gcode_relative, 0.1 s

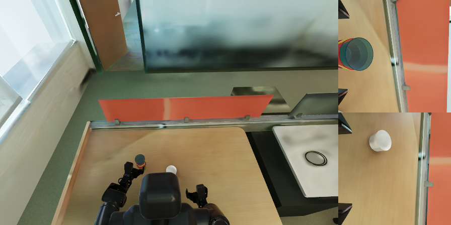R 258 -224 172, 81 13 -58, 15 -99 -1, 107. L 428 183 212, 86 -27 -43, -30 -95 0, 107. Camera -94 -27 1415, 64 -3 -77, -4 -100 1

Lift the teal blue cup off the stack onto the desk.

T2 G91 G1 X10.6 Y-3.5 Z-5.1
